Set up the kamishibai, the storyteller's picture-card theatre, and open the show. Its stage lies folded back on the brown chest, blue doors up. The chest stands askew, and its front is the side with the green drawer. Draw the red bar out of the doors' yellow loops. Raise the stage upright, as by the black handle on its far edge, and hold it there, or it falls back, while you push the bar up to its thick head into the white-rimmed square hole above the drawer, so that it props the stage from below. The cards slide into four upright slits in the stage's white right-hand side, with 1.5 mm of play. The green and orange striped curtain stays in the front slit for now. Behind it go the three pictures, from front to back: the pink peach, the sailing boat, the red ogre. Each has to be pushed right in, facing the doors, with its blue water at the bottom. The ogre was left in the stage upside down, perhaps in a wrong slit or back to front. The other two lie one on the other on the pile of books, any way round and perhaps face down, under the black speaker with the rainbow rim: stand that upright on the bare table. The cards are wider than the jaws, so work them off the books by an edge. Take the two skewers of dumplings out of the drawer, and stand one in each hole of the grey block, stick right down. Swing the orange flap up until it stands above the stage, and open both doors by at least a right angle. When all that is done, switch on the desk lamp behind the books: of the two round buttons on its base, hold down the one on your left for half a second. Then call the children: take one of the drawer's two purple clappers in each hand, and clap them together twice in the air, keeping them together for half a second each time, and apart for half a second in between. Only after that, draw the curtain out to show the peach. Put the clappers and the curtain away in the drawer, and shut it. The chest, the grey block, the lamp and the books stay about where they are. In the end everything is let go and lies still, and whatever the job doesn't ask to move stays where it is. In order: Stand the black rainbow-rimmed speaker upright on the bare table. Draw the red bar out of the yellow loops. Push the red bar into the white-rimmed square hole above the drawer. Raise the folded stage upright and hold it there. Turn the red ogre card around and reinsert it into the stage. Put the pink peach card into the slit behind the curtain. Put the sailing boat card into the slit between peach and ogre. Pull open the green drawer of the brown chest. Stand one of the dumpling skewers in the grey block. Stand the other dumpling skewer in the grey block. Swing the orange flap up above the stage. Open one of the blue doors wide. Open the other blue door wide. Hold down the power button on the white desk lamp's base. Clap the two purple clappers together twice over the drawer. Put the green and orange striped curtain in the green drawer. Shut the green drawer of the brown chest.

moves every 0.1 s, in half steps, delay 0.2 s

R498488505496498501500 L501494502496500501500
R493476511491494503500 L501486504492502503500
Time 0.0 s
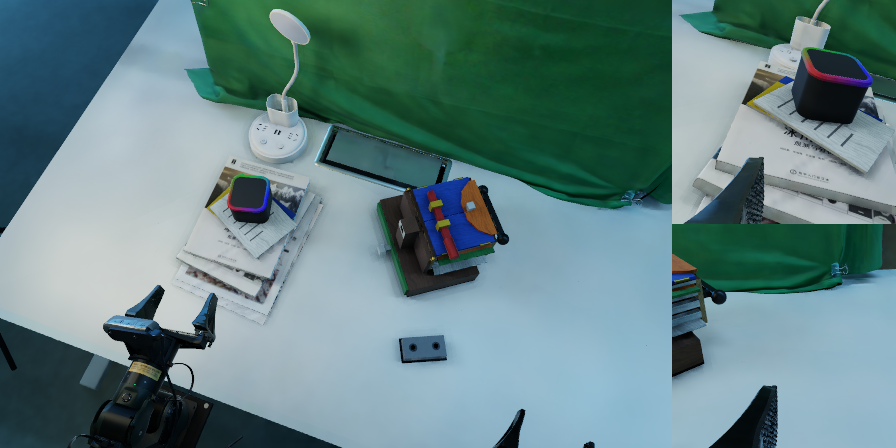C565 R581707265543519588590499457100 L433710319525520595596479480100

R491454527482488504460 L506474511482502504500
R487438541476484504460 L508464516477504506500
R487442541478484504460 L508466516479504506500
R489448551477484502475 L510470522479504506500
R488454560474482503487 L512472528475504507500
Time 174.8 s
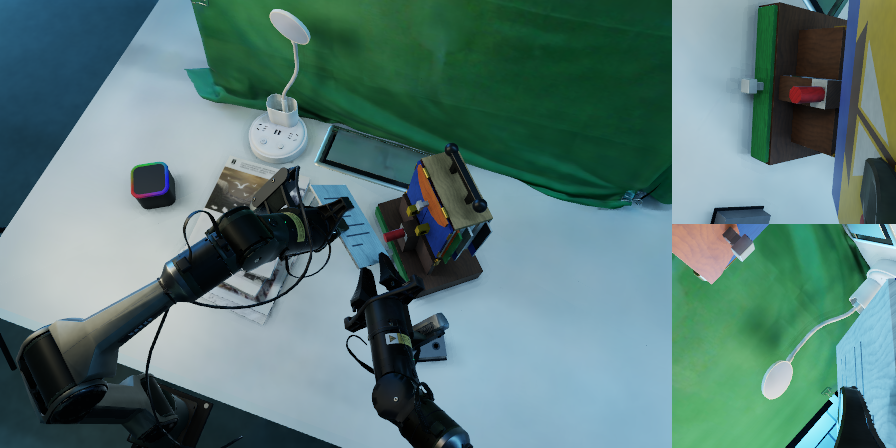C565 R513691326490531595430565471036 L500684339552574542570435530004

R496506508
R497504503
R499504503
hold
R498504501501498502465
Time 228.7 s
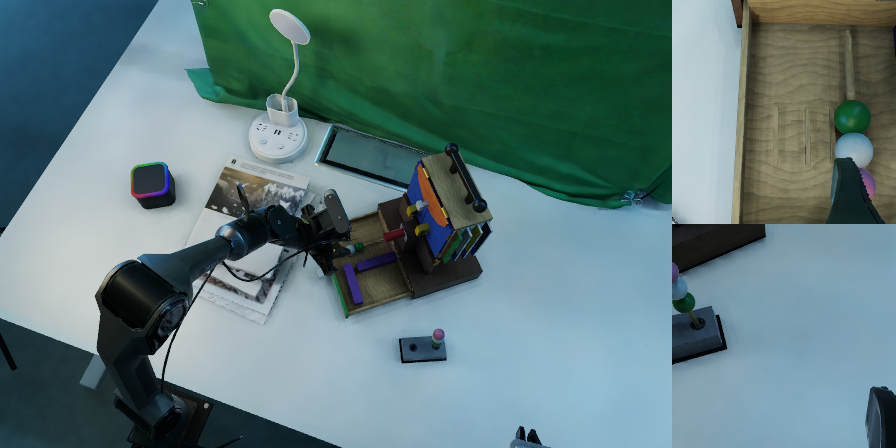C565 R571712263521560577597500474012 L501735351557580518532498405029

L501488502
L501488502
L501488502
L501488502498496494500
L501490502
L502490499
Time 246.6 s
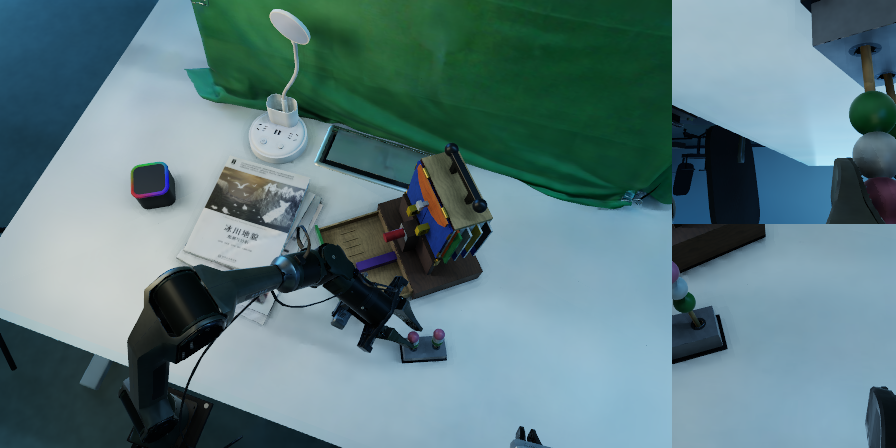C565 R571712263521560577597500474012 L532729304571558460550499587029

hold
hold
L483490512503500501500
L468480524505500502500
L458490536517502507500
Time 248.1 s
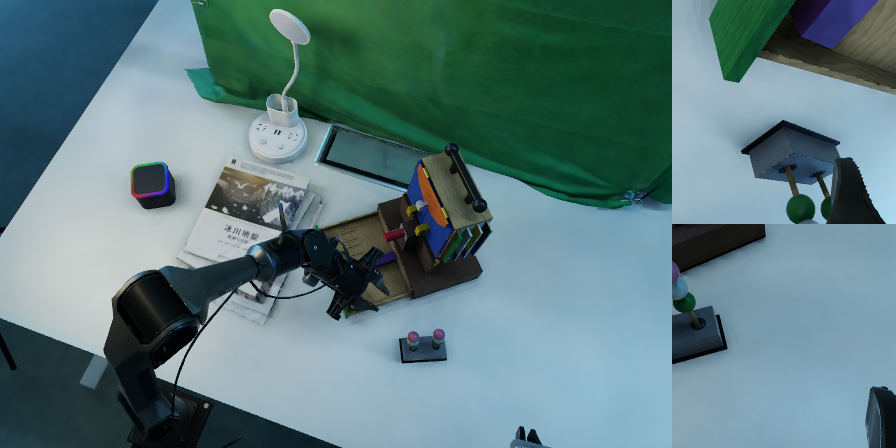C565 R571712263521560577597500474012 L517731323558580488559469575029

L479496584554508508500
L480496581553508506500
L482496579553510506500
L485492578553512506500
L487490575553514506500
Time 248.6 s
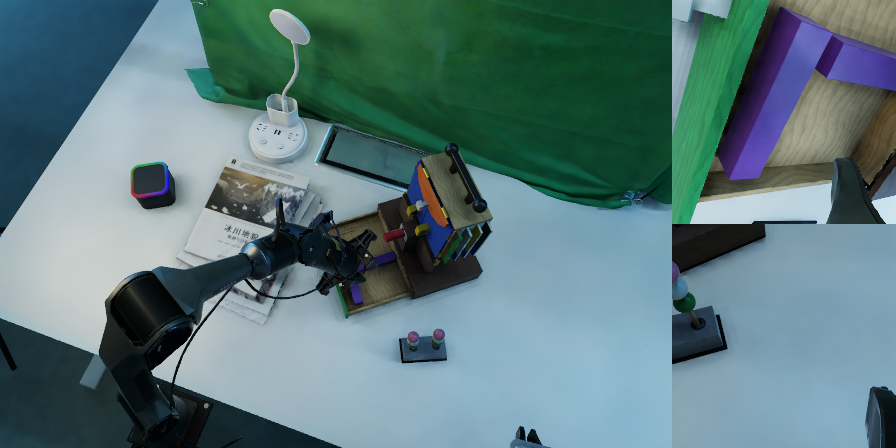C565 R571712263521560577597500474012 L512732338553584512565451558029

L490484572553516506500
L491482569553516506500
L494476566553518506500
L497472563553518506500
L500468558553520506500
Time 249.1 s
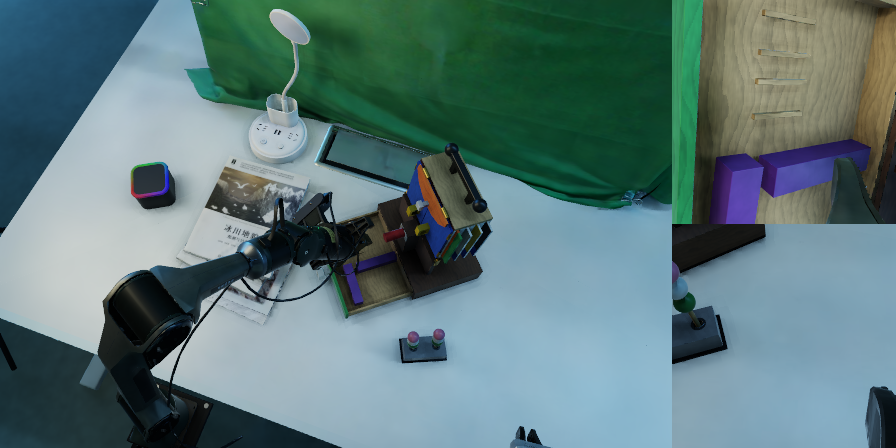C565 R571712263521560577597500474012 L510730351551579534572439533029

L502464552553520504500
L504460547553522504500
L507458544553522504500
L512454538552522503500
L513454536552524503500
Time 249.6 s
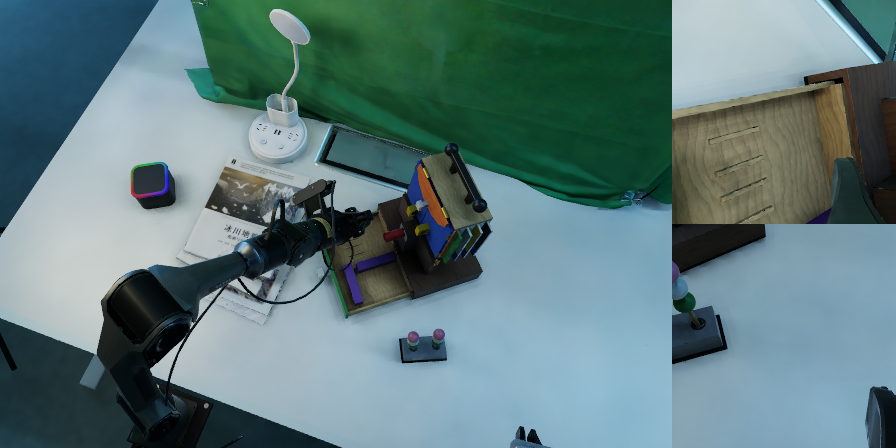C565 R571712263521560577597500474012 L509726360553569549577437507029

L516450528552524503500
L519450523552526503500
L521450516549526501500
L523448511549528501500
L525448504549530501500
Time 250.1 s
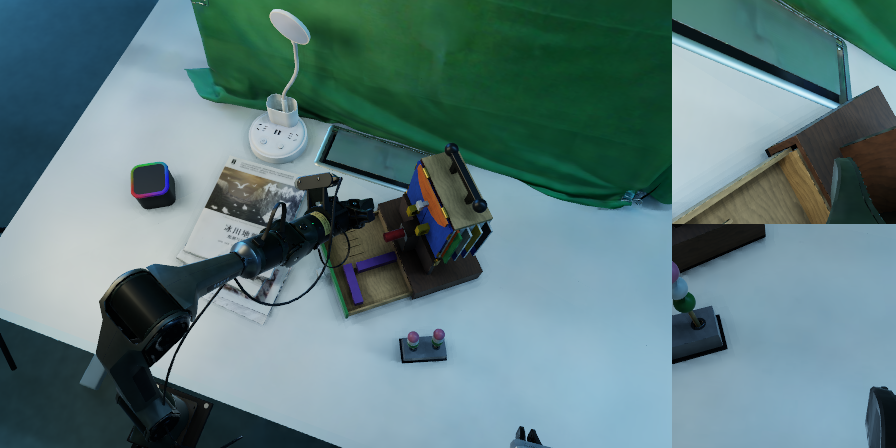C565 R571712263521560577597500474012 L511718367560552560577443472029

L526448497547530502500
L526450491547530500500
L529450485547532500500
L529452479546532498500
L528452473546534498500
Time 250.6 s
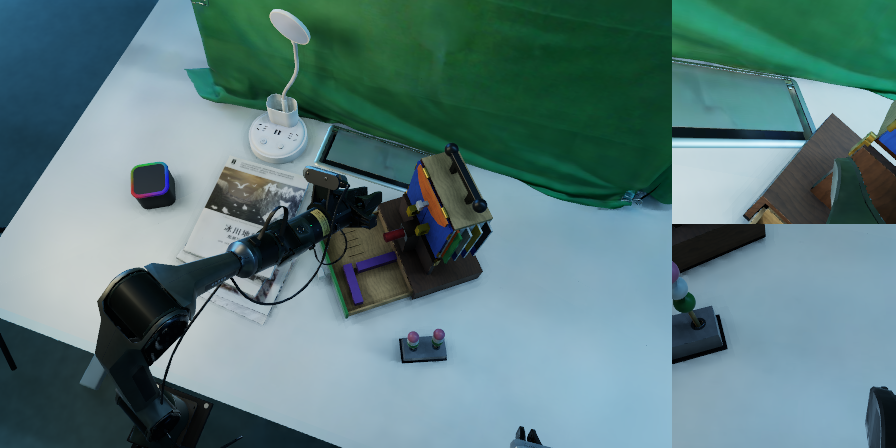C565 R571712263521560577597500474012 L515710367571536561571458443029

L528454465544534497500
L528456460544536497500
L526458454541536496500
L524464453539534497500
L518472462530526495500
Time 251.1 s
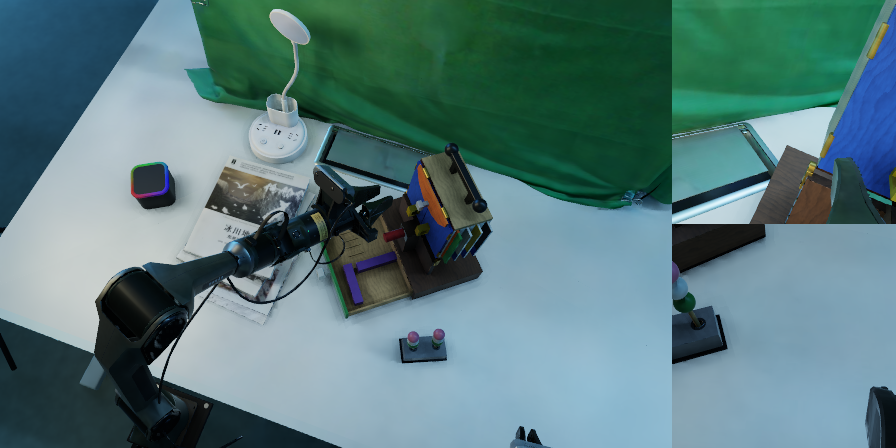C565 R571712263521560577597500474012 L520703362583521551555477420029

L513476466524522496500
L510478469519520495500
L511480471518518496500
L509482473517516494500
L508484476515514495500
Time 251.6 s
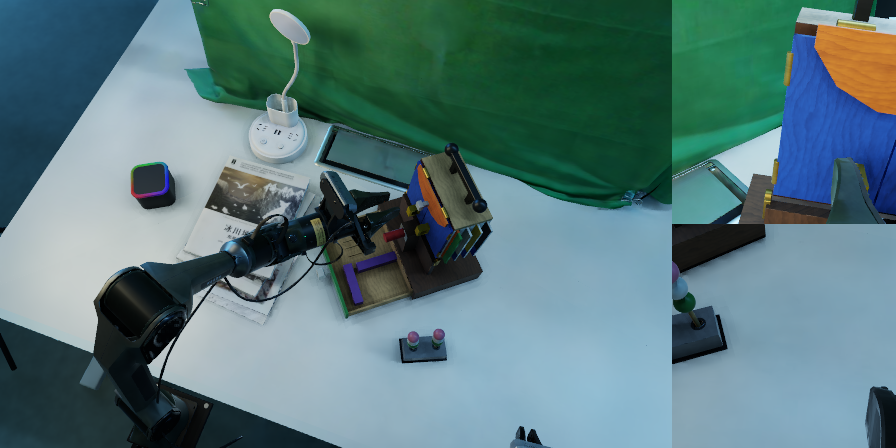C565 R571712263521560577597500474012 L523699356590514541542491410029

L506484475513514495500
L506486475513514495500
L505488477511512496500
L505488483509510495500
L504490488505506496500
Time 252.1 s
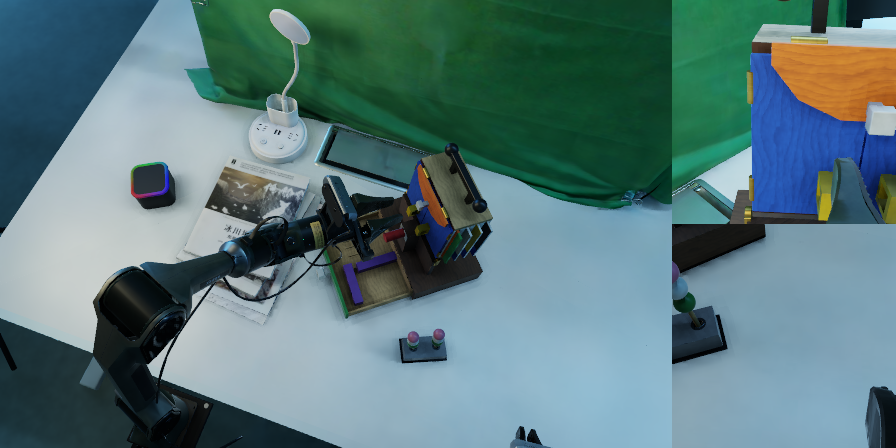C565 R571712263521560577597500474012 L524698352593510534535498406029

L504490492504504494500
L502492493502504495500
L502490493502504495500
L502494495
L501498497
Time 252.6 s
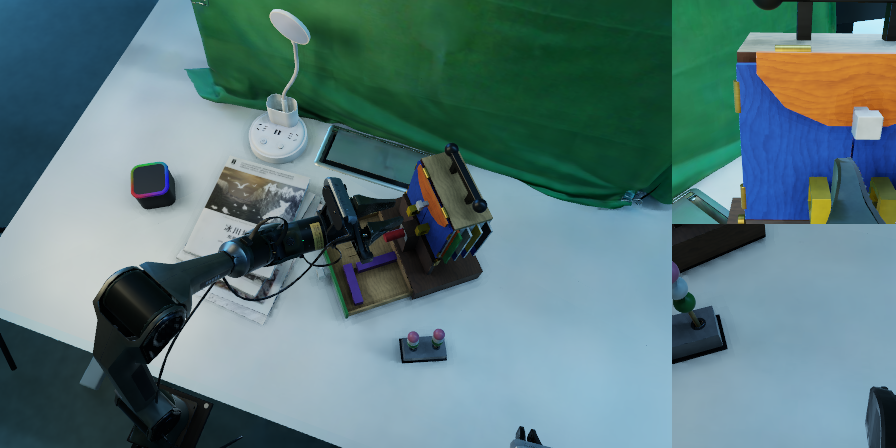C565 R571712263521560577597500474012 L524697351594509532532500405029

hold
hold
hold
hold
L512504504
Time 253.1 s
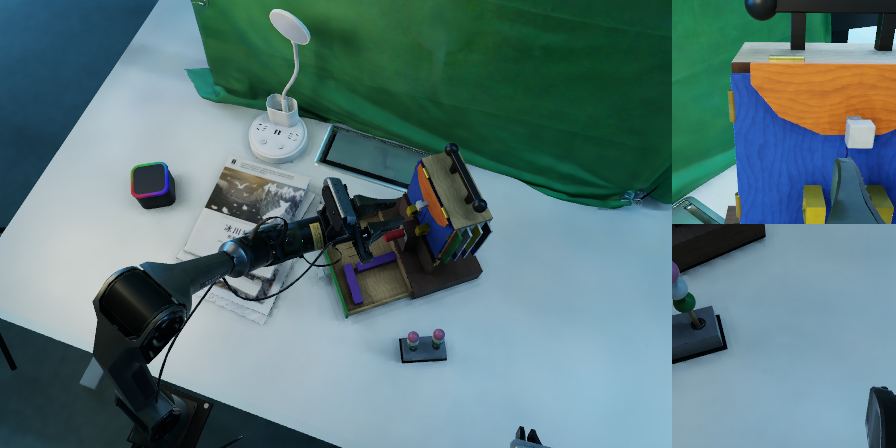C565 R571712263521560577597500474012 L524696351595507531531500405029

L524504506
L541504513
L557504516
L555506518
L551506518
L537504514
L527502511
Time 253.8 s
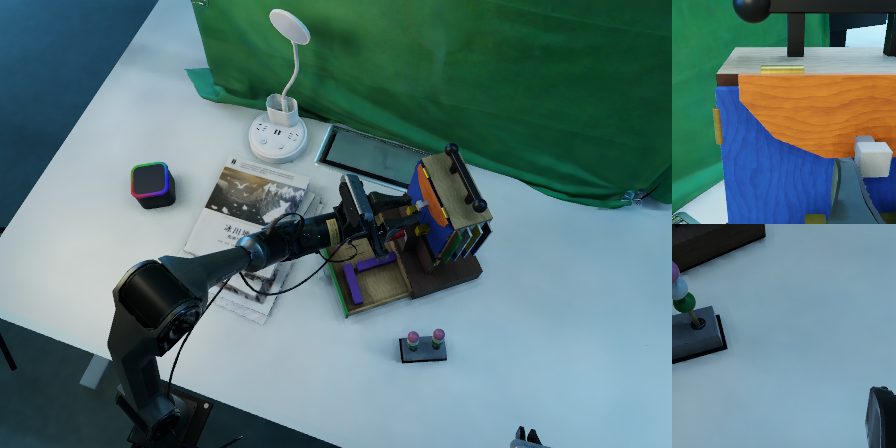C565 R571712263521560577597500474012 L532697353595507530530501405029

L517500507
L510500505
L508500504
L508500504
L508500504498498501495
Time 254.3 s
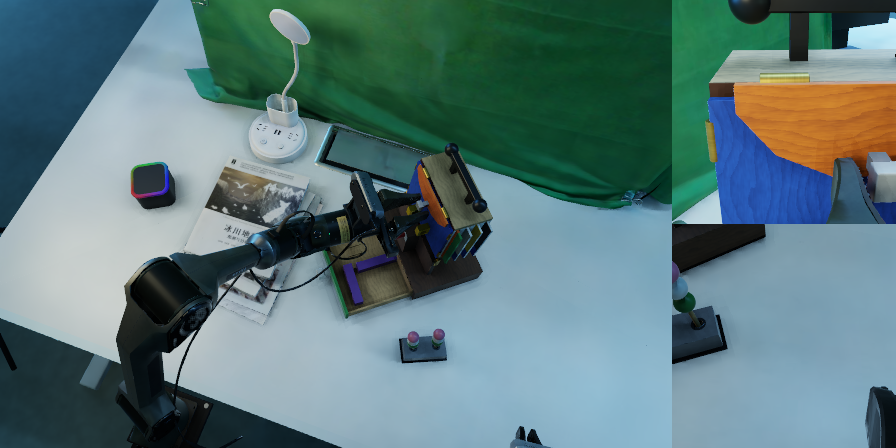C565 R571712263521560577597500474012 L535697354595507530530502405029

L508500504498498501495
L505500502498498501495
L504500501498498501495
L502500499500500500495
L502500499500500500495
L500500500500500500495
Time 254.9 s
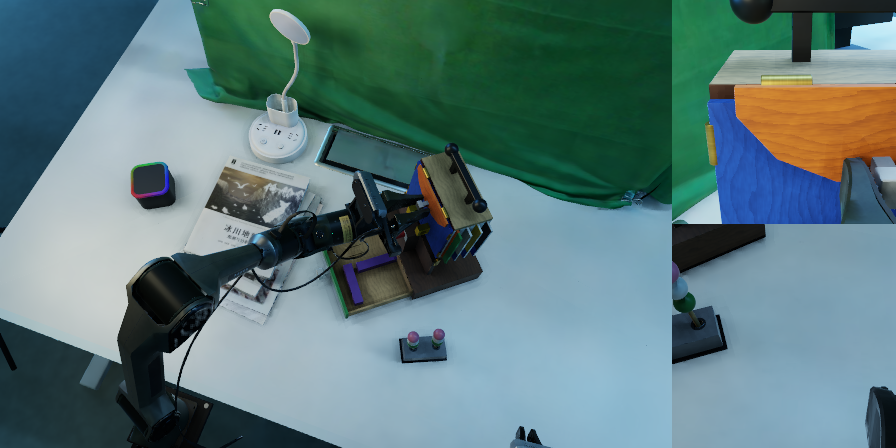C565 R571712263521560577597500474012 L536697355595508531531501405021

L500498500500500500495
L500498500500500500495
L500500500500500500495
hold
hold
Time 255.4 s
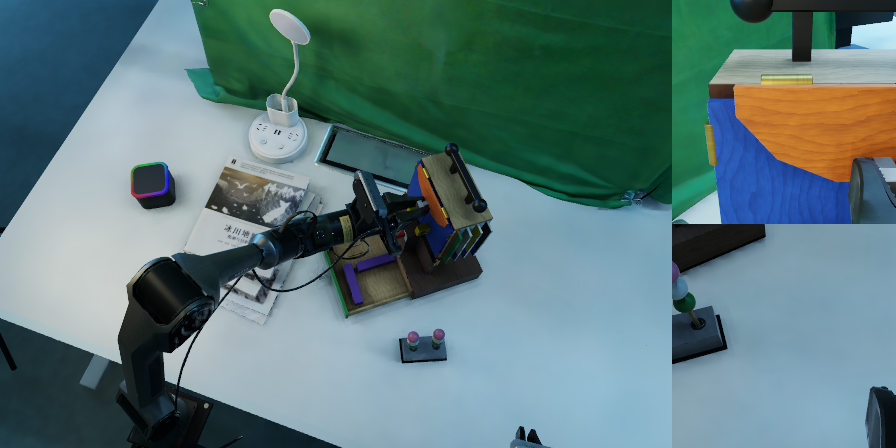C565 R571712263521560577597500474012 L536697355595508531531501405014

L500500500500500500509
hold
hold
L495496498
L490492497
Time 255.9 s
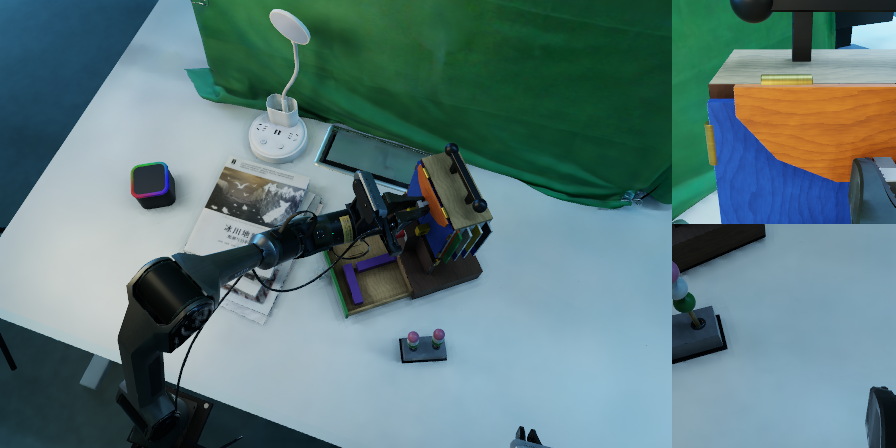C565 R571712263521560577597500474012 L536697355595508531531501405014

L483482493
L476472492
L476460492
L478450491
L483442493504502494500
L488442496504502494500
L492452496504502494500
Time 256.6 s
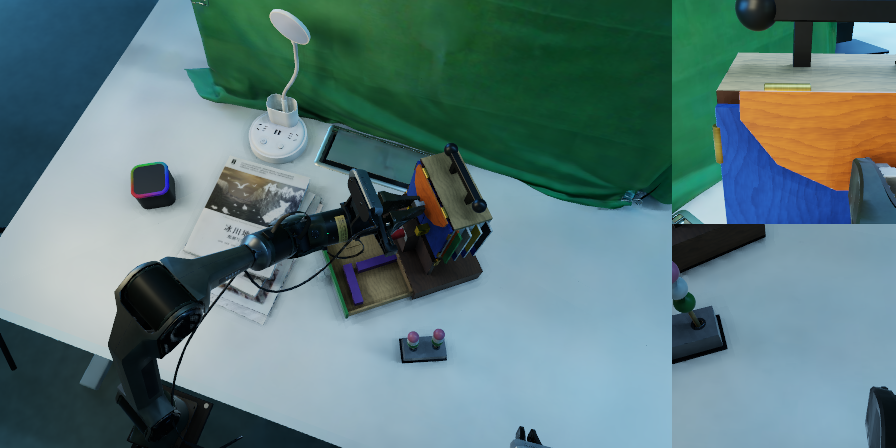C565 R571712263521560577597500474012 L534695354594511532532500405014

L495454498504502494500
L495456498505502492500
L495456498505502492500
L495456498505502492500
L495456498505502492500
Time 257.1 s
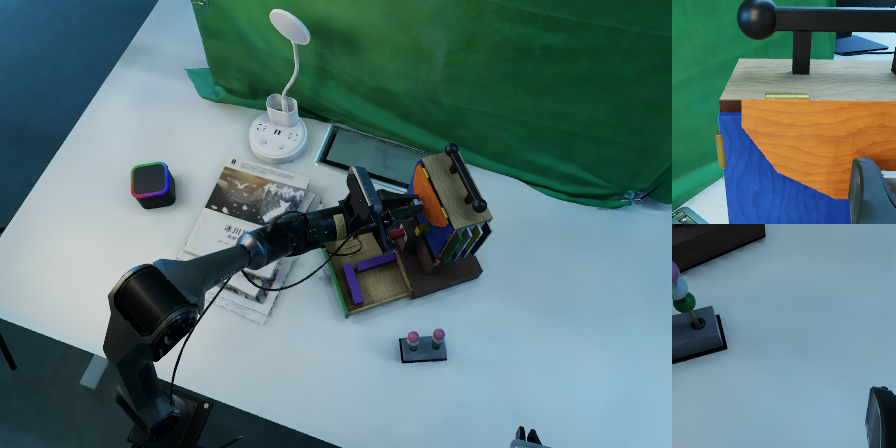C565 R571712263521560577597500474012 L533693354594513532532500405014

L497462497505502492500
L497476499504502494500
L500488500
L500492500
L500492500
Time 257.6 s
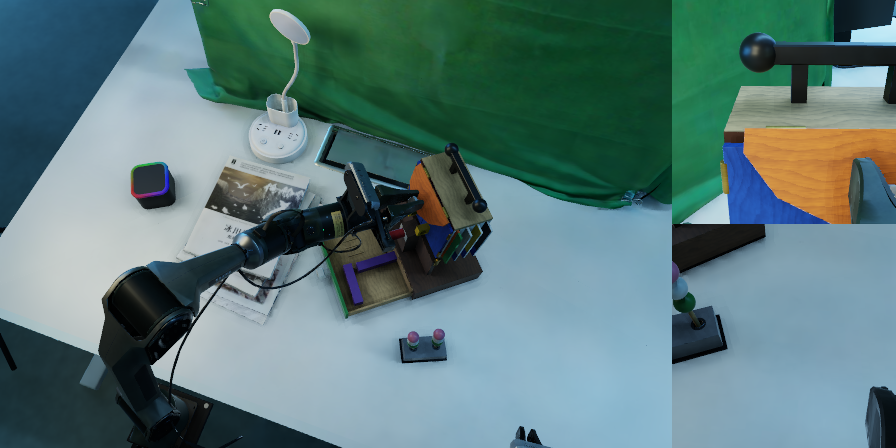C565 R571712263521560577597500474012 L532689353594509532532500405014

L500492500
L500494500
hold
L500504500
L500506500
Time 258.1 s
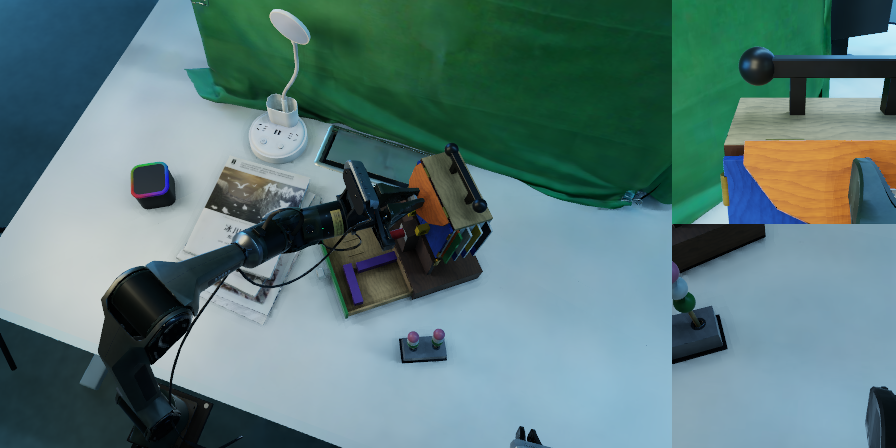C565 R571712263521560577597500474012 L532687353595507531531501405014

L500506500
L500506500
L500506500
L500506500
L500506500
L500506500
L500506500
L500506500
L500506500
L500506500
L500506500
L500504500
L500504500
L498504501498498501505
L497504499
L483502495500500500514
L471500491500500500514
L457500488498500501509
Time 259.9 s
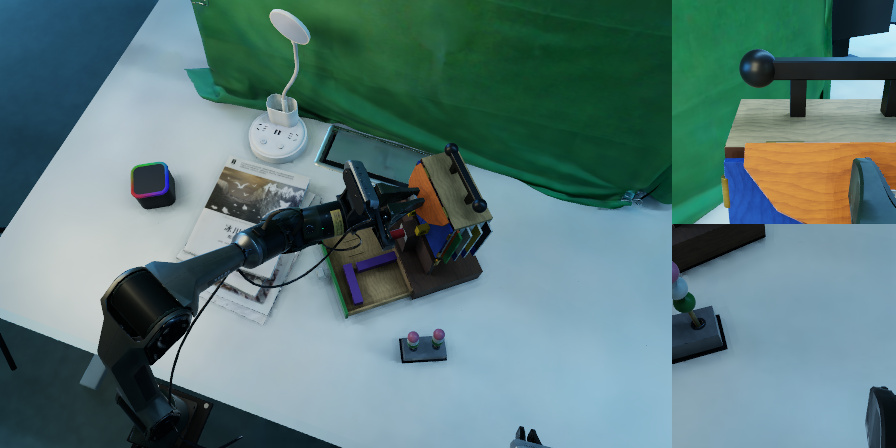C565 R571712263521560577597500474012 L532687353595507531531501405016

L450500486
L459508487
L471516489
L483536493
L490548497
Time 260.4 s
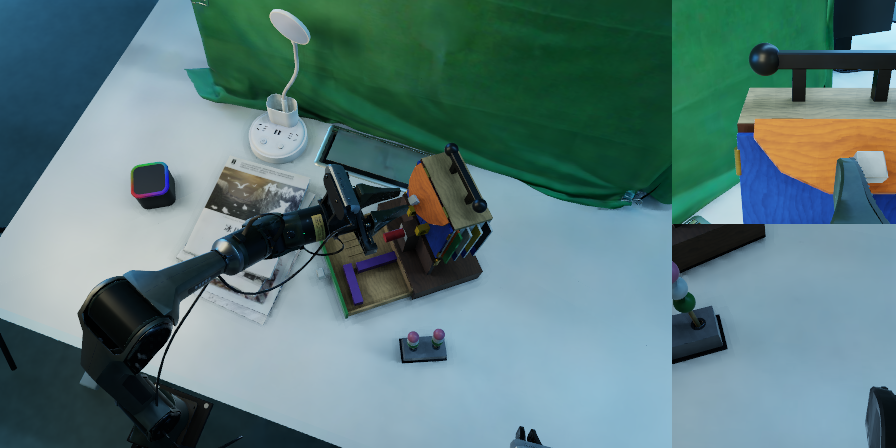C565 R571712263521560577597500474012 L524686351594508532532501405027

L494542502
L498544505
L498542507
L498542505
L498538505
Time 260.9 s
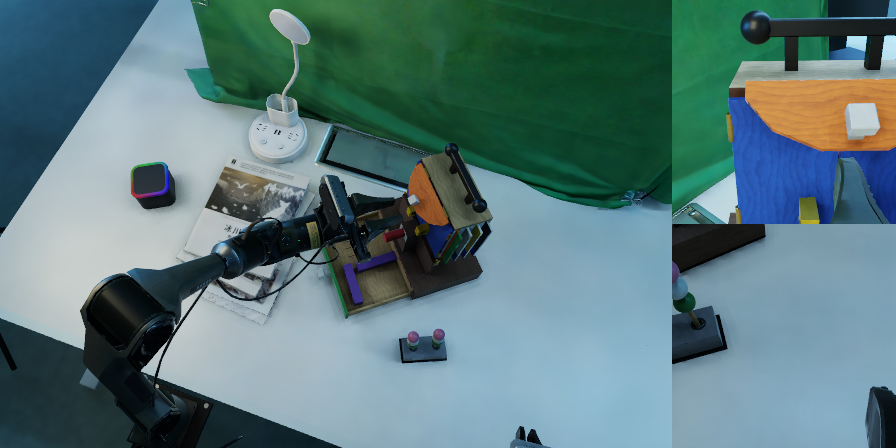C565 R571712263521560577597500474012 L523692349595508531531502405027

L496534506
L496530506
L496528506
L498530505
L498530505
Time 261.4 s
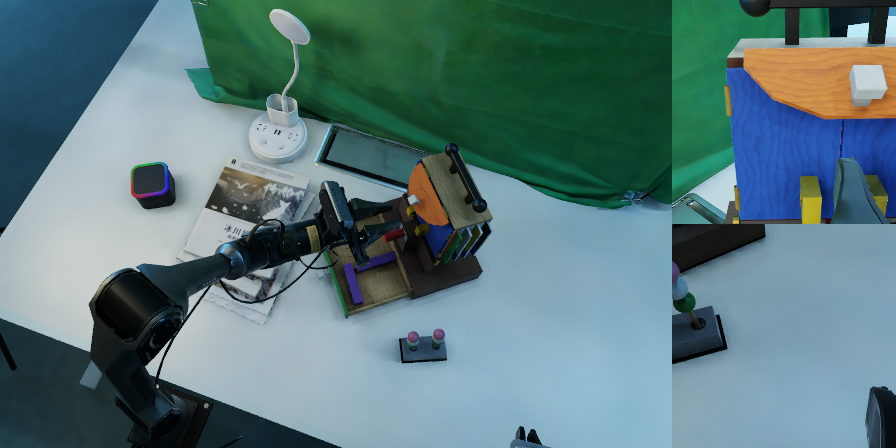C565 R571712263521560577597500474012 L523697350595508531531502405027

L498526505496498499473
L498520505496498499473
L498516505496500499487
L497514503
L497514503
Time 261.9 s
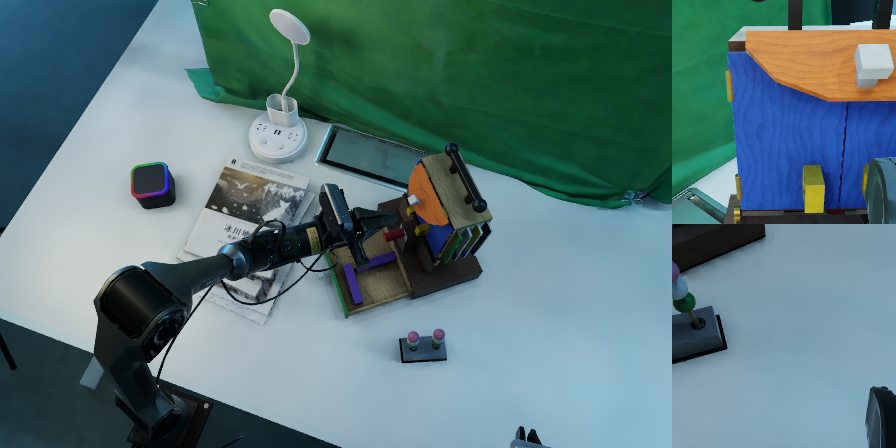C565 R571712263521560577597500474012 L523699350595507532532502405000

L498512501
L500510500
L499506498
hold
hold
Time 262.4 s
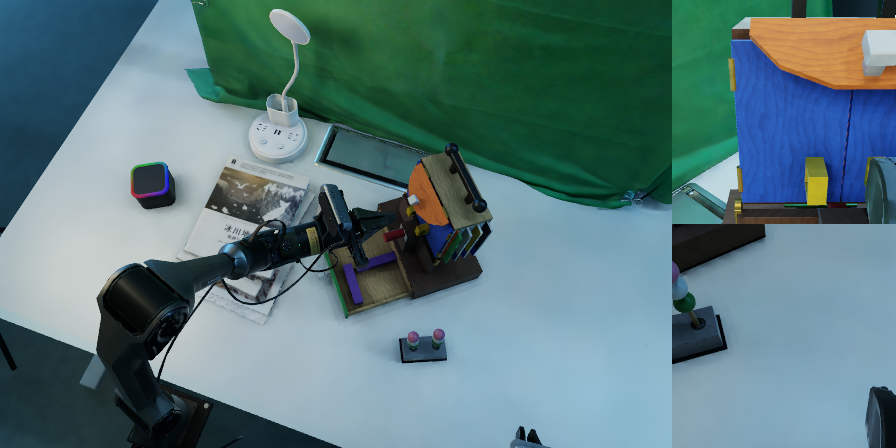C565 R571712263521560577597500474012 L523700350595508532532501405000

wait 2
L510498503
L519494506
L538490512
L552486515
L554480515502498499500
L548474515
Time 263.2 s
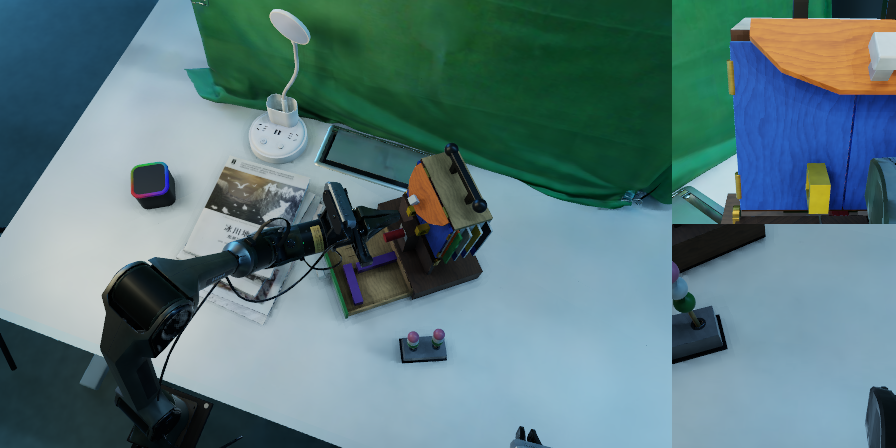C565 R571712263521560577597500474012 L525700351595507531531501405000

L531458510
L515446505
L510438503
L513426500
L527420503
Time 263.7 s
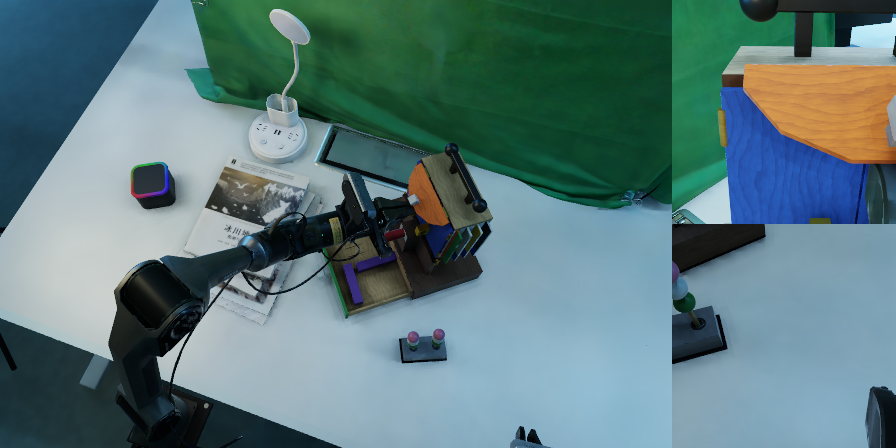C565 R571712263521560577597500474012 L532697354595508532532500405000

L540422505505502496500
L548444508
L550464510
L538482505
L527488503
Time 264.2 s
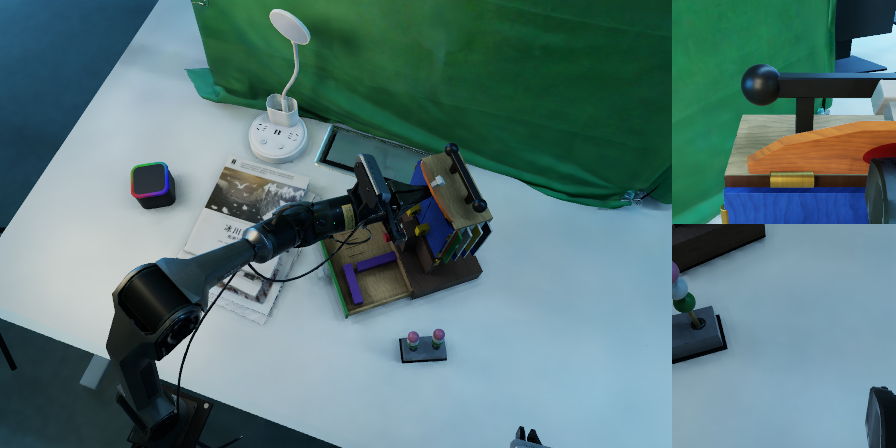C565 R571712263521560577597500474012 L538686356595508531532501405000

L515490499
L514488497
L508490497
L502490495
L481492488
